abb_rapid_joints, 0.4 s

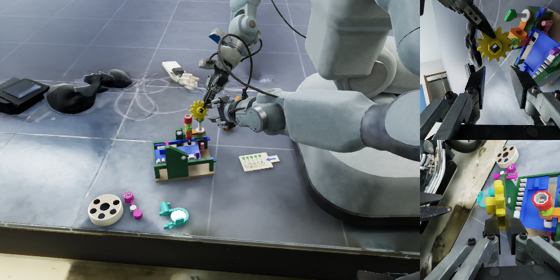R joints 13 38 -104 115 105 20 11, 371 -31 245, 45 65 -61, 42 -76 -50, 10. L joints 43 -23 38 -118 47 2 6, 359 51 281, 48 -71 -51, -28 43 -86, 31. Camera 368 863 873, -1 -76 -65, -100 2 0
T_ROB_R: MoveAbsJ [12.9,38.3,-104.1,114.8,104.6,20.3,10.6], vmax, fine, tool0;
T_ROB_R: g_MoveTo 9.8;
T_ROB_L: MoveAbsJ [43.5,-23.0,38.2,-118.3,47.5,1.7,5.8], vmax, fine, tool0;
T_ROB_L: g_MoveTo 30.9;

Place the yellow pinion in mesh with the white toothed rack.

T_ROB_R: MoveAbsJ [14.7,51.6,-99.4,114.7,115.8,15.2,33.8], vmax, fine, tool0;
T_ROB_R: g_MoveTo 0.0;
T_ROB_L: MoveAbsJ [50.7,-23.9,38.6,-111.2,37.8,2.6,-7.3], vmax, fine, tool0;
T_ROB_L: g_MoveTo 30.8;
